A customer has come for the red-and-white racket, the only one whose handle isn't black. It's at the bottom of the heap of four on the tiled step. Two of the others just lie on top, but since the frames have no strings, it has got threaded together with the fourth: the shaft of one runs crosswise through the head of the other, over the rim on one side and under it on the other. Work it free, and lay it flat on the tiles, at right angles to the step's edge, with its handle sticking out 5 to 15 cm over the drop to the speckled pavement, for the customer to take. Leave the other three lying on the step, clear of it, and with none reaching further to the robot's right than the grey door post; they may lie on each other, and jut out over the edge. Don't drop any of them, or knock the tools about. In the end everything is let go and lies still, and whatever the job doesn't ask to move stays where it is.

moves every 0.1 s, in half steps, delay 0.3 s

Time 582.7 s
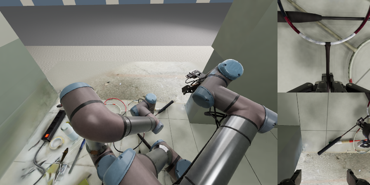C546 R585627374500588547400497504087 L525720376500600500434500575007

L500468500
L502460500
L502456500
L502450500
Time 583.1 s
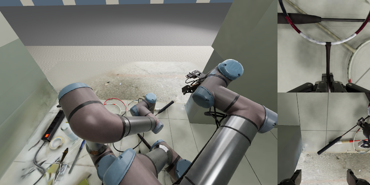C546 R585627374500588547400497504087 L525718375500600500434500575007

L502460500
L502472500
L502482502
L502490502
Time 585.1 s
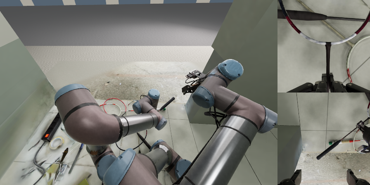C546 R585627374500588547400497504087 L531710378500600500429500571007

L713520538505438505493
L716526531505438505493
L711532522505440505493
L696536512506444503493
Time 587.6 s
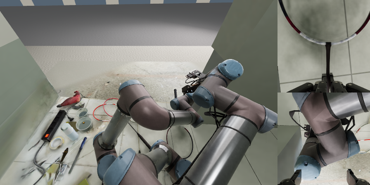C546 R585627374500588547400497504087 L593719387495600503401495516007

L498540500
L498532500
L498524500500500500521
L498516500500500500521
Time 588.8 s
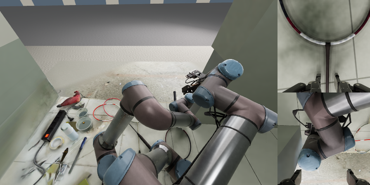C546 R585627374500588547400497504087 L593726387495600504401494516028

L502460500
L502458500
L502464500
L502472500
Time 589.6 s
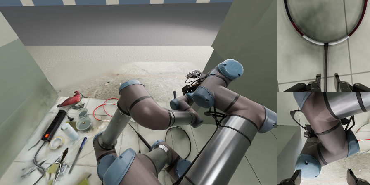C546 R585627374500588547400497504087 L593719387495600504401494516028

hold
hold
hold
hold
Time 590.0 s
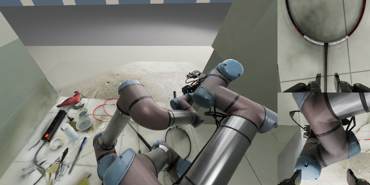C546 R585627374500588547400497504087 L593717387495600504401495516028

L485500504500498500500
L444490512498488500500
L380478523498474500500
L303466533498456498500
L231460528499440496500
L271468520499450496500
L231470504499440496500
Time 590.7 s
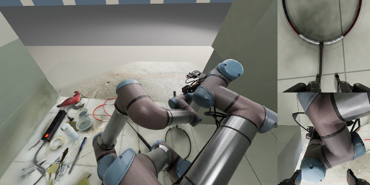C546 R585627374500588547400497504087 L587716389495600503401495512028

L301480496498456498500
L255484477499444496500
L220492452499434496500
L268498455499446496500
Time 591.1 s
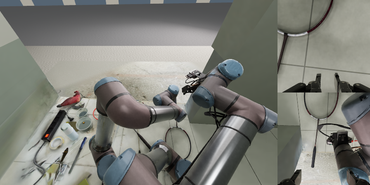C546 R585627374500588547400497504087 L558712392496600502401496489028

L245506431499438496500
L248516412499438496500
L303516423500450498500
L308524414501450496500
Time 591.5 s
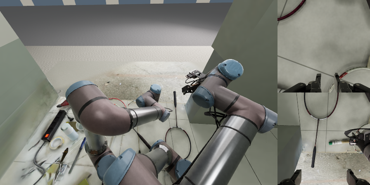C546 R585627374500588547400497504087 L532710389497600501405498469028

L334526416500456498500
L367524426500462498500
L407518446498474498500
L444512466498484498500
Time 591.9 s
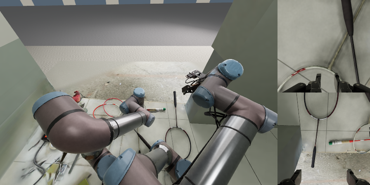C546 R585627374500588547400497504087 L505711381499600500414499448028

L471508480500492500500
L485504490
L493504495
L494502497
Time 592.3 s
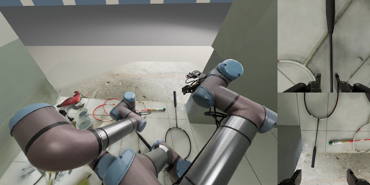C546 R585627374500588547400497504087 L490714372500600500423500436028

L496502497
hold
hold
hold
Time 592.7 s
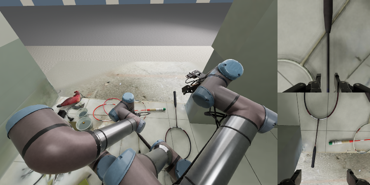C546 R585627374500588547400497504087 L488714372500600500424500435028

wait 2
L502510500
L502522502
L500534500
L500542500
L500544500
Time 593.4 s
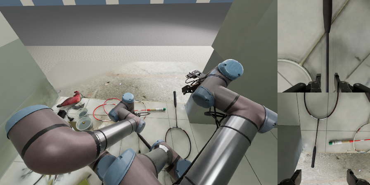C546 R585627374500588547400497504087 L488715371500600500424500435028

L500544500
L500536500
L498530500498500500472
L498524500498500500472
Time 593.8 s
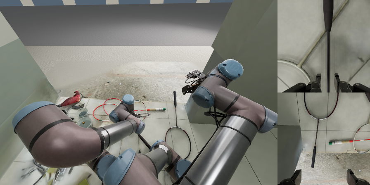C546 R585627374500588547400497504087 L488719372500600500424500435028

L498516498498500500472
L500512498
L500506498500500500480
L500504498500500500493
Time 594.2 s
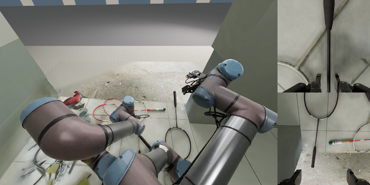C546 R585627374500588547400497504087 L488723372500600500424500435024

L498492498500500500493
L498480498500500500492
L498468498
L500456500
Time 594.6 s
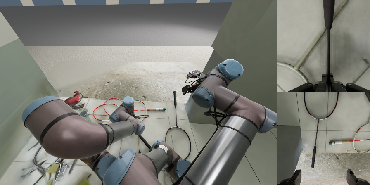C546 R585627374500588547400497504087 L488723372500600500424500435007

L502452502
L502450502
L500460502
L500472500
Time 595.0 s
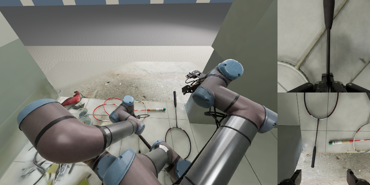C546 R585627374500588547400497504087 L488720371500600500424500435007

L500484500
L500492500
L500496500
hold
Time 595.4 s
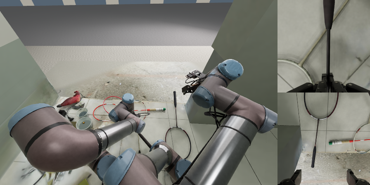C546 R585627374500588547400497504087 L488716371500600500424500435007

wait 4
L513496510
L548488531498508500492
L602478561498520500492
L669468589496532497492
L737464611496544497492
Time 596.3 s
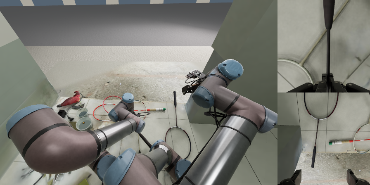C546 R585627374500588547400497504087 L488715372500600500424500435007

L703472592498536498492
L746478592496542497492
L781488583496546497492
L732494561496538497492
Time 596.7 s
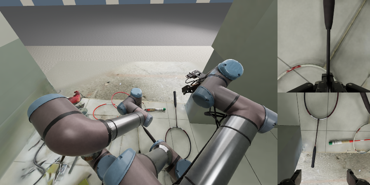C546 R585627374500588547400497504087 L506711381501600499417500444007

L763502552496542497492
L776514535496544497492
L721514521498536500492
L725520510498536500492
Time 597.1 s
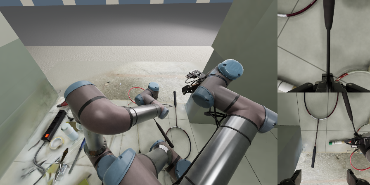C546 R585627374500588547400497504087 L535708392502600498409500459007

L702524499498532500492
L669522494498526500492
L620518493498520500492
L574514494498512500492
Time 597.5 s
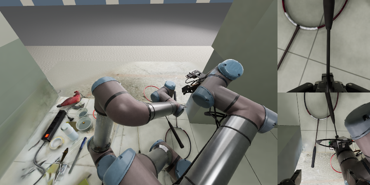C546 R585627374500588547400497504087 L564710395502600496403501474007

L539510495500506500492
L519506497
L508504497
L504504499
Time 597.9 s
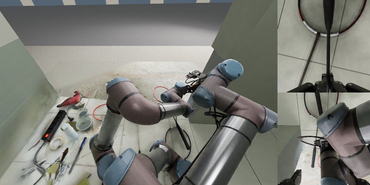C546 R585627374500588547400497504087 L580712395502600496401501483007

hold
hold
hold
hold
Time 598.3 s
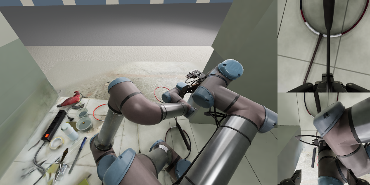C546 R585627374500588547400497504087 L582712394502600496401501484007

hold
L498510502
L498518502498502500492
L498528502
L498534502
L498538502
L498540500
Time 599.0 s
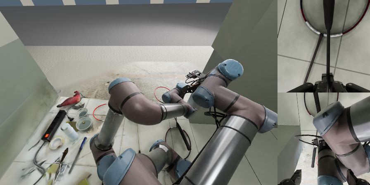C546 R585627374500588547400497504087 L582713395502600496401501484008

L498542500
L498542500
L498542500
L498540500
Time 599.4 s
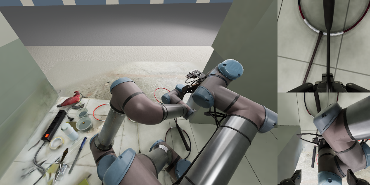C546 R585627374500588547400497504087 L582717395502600495401501485008

L498530500
L498524500500500500520
L498516500500500500520
L498510500500500500520
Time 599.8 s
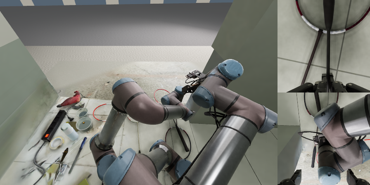C546 R585627374500588547400497504087 L582722395502600495401501485008

L498506500500500500520
L498492500500500500517
L498478500
L498478500
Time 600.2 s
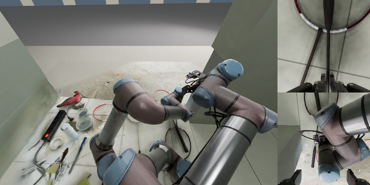C546 R585627374500588547400497504087 L582724395502600495401501485018

L498466500
L502458500
L502464500
L502460502
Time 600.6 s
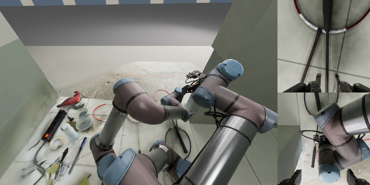C546 R585627374500588547400497504087 L582724395502600495401501485027

L502458502
L502464502
L502472502
L500480500
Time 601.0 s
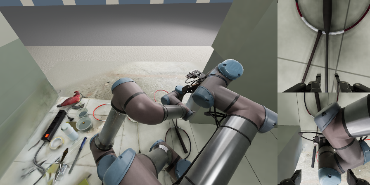C546 R585627374500588547400497504087 L582720395502600495401501485027

L500486500
L500490500
L500492500
L502496500
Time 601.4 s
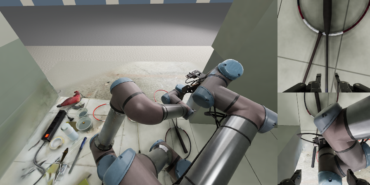C546 R585627374500588547400497504087 L582717395502600495401501485027

hold
hold
hold
hold
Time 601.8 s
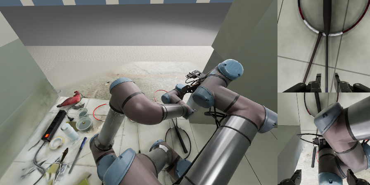C546 R585627374500588547400497504087 L582716395502600495401501485027

L482502514500498500500
L433502545500490500500
L356502589502480500500
L265504630502468500500
L290502611502472500500
L224502624502464502500
L286502587502472502500
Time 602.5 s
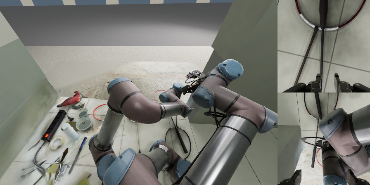C546 R585627374500588547400497504087 L575716400502600496402501481027

L216504591504464503500
L279504563502472502500
L209504559504462503500
L272504538502470502500
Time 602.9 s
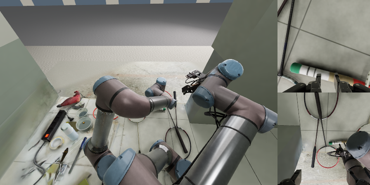C546 R585627374500588547400497504087 L546716414502600497405501468027

L213504528502464502500
L280504513502472502500
L236506499502466502500
L222506479502464502500
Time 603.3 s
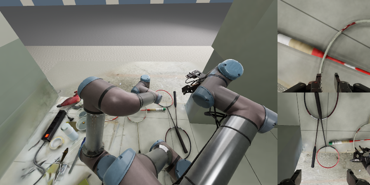C546 R585627374500588547400497504087 L516716422501600498411501455027

L277506478502470502500
L289506466502472502500
L339504467502478502500
L387504474500486502500
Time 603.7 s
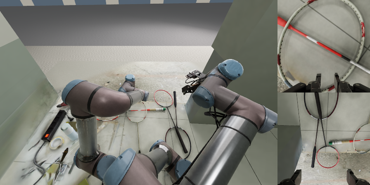C546 R585627374500588547400497504087 L485717423501600499418500443027

L430502482500492500500
L461502488
L481502493
L490502497
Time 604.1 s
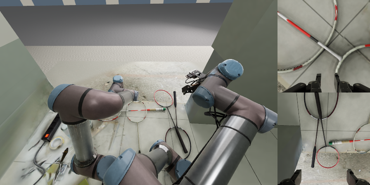C546 R585627374500588547400497504087 L464717420500600500424500435027

L496500497
hold
hold
hold
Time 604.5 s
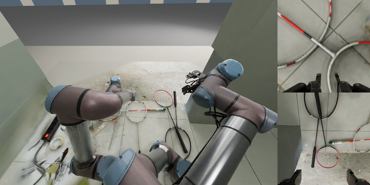C546 R585627374500588547400497504087 L461717419500600500425500434027

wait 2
R495506503
R482526510495498503500
R461554521491498507500
R433592533486496512500
R399630540480494515500
R363666541473492518500
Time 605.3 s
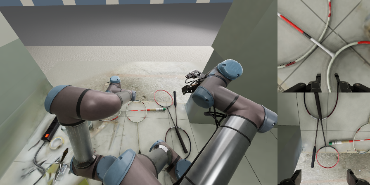C546 R585627375499589546400497504087 L460717419500600500424500434027

R328698532467490518500
R356660520474492512500
R334678501470492510500
R314692475467490505500
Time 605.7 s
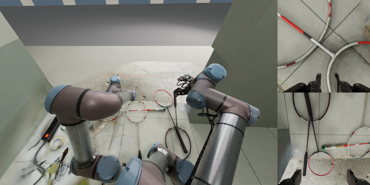C546 R574641379493592539400491502087 L461717419500600500424500434027

R348656474473492502500
R326676447470492498500
R316690417469492494500
R351652426477494495500
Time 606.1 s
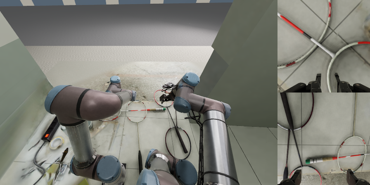C546 R554663380487595527401486500087 L461717419500600500425500434027

R343666397475492490500
R348668373476492486500
R384632393481492489500
R389636373482492485500
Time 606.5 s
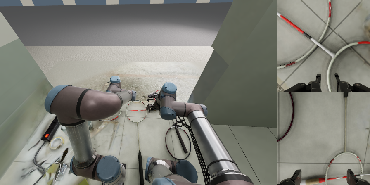C546 R534683373487598515401487498087 L461717419500600500425500434027

R402630365484492486500
R413624360486492484500
R430610369488494484500
R450584396492496487500
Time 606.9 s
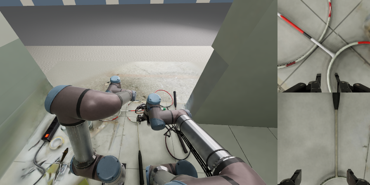C546 R518701360492599506400492496087 L461717419500600500425500434027

R470556429495496491500
R484532457497498495500
R493516477
R498508488
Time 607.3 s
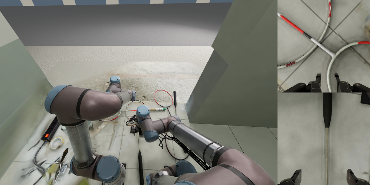C546 R509714345498600501400498493087 L461717419500600500425500434027

R499504494
R498502498
R500502498
hold
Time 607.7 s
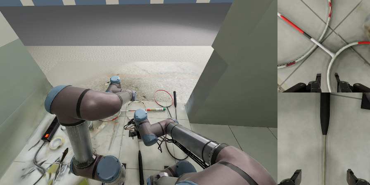C546 R507717341499600500400499493087 L461717419500600500425500434027

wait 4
R498510502502500500460 L500512500
R498520502502500500460 L498522500
R498532502500500500460 L498534500
R498540500 L498542498
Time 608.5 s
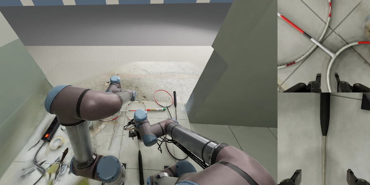C546 R507717340499600500400499493087 L461717419500600500425500434027

R498544500500500498460 L498546498
R498546498500500498462 L500548498
R498536498500500500476 L500538498
R500530498500500500460 L500530498500500500472
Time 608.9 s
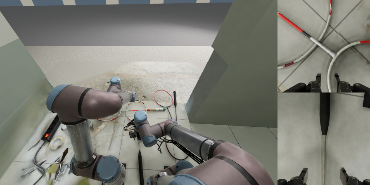C546 R507721341499600500400499493059 L460720419500600500425500434027

R500524500500500500460 L500524498500500500472
R500516500500500500466 L500516498500500500472
R500510500500500500473 L500510498
R500506500500500500480 L500506498500500500480
